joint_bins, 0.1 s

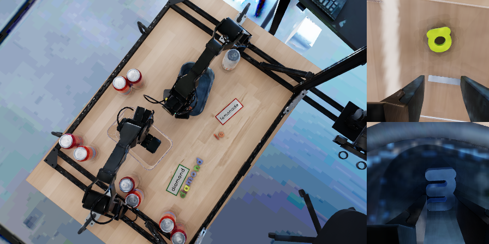R joints -5 118 79 -50 2 52, 41 -87 16, 3 2 -100, 53 -85 0, 23. L joints 17 106 68 -53 0 13, 89 155 49, 0 1 -100, -100 -6 0, 31. Camera -89 99 1218, 6 -9 -99, -81 -59 1

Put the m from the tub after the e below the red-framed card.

132 123 131 120 128 127 51 128 132 131 129 128 128 98
